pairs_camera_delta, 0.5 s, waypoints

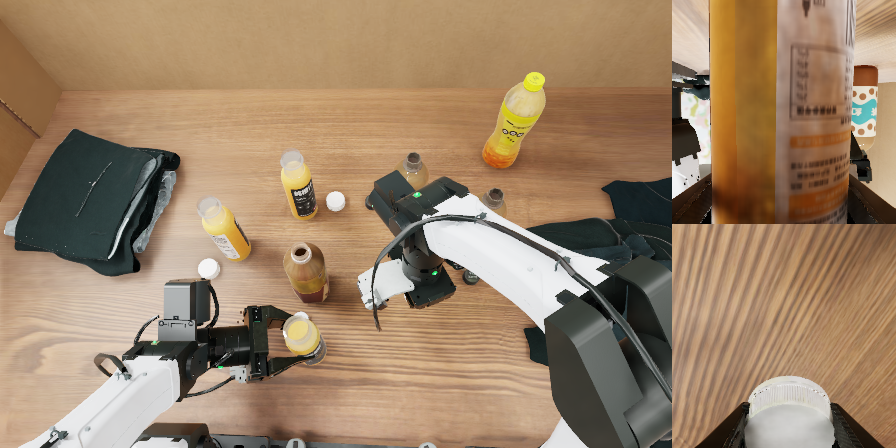R 134 113 695, 9 53 84, -34 -78 53, 38. L -48 179 647, 95 1 32, -14 -88 45, 52. Camera 752, -6 -44 -89

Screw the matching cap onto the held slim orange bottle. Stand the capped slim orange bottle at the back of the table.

R: position x=-111 y=-34 z=-130 rotation rx=+4.7 ry=-24.3 rz=-26.5 grip=-10 | L: position x=+0 y=+3 z=+3 rotation rx=-0.7 ry=-0.7 rz=+0.1 grip=-20
